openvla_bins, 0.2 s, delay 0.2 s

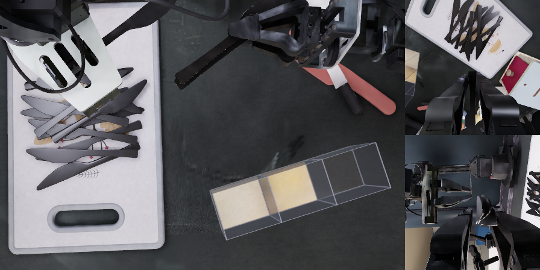R 38 -111 499, -99 -12 -1, -2 8 100, 16. L -135 -72 475, -1 7 100, -62 -79 5, 10. Camera 709, 2 -7 -100

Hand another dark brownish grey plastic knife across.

128 128 128 128 128 128 151 147 129 129 128 128 128 11
